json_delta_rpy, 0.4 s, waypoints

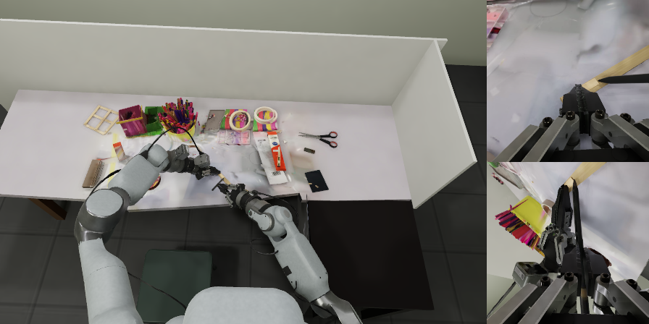R 572 92 73, 57 69 -44, -76 24 -61, 8. L 655 103 12, 20 -69 -70, -96 -27 -1, 0. Camera 37 10 1233, 48 0 -88, 4 -100 2

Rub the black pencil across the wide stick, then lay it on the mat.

{"right": {"position": {"x": 3.7, "y": -4.7, "z": 0.6}, "rotation": {"roll": -0.3, "pitch": -0.1, "yaw": -0.4}, "grip": 0.00}, "left": {"position": {"x": -3.5, "y": 1.4, "z": -4.9}, "rotation": {"roll": 0.4, "pitch": 0.6, "yaw": -0.1}}}
